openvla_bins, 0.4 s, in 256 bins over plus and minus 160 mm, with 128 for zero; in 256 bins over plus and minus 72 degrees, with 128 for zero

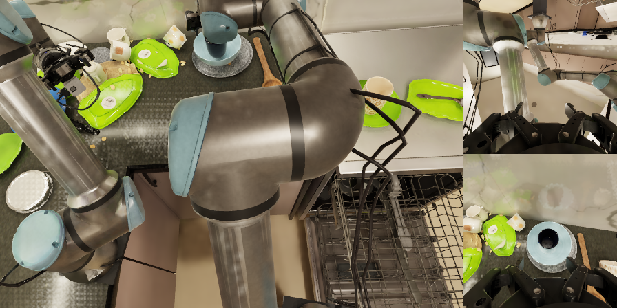R -62 -380 885, -7 8 99, 98 -19 8, 88. L -362 -179 644, 62 35 -70, 69 -67 28, 88. Camera 794, -7 -45 -89

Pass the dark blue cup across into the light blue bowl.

128 128 128 128 128 128 254 128 128 128 128 128 128 255
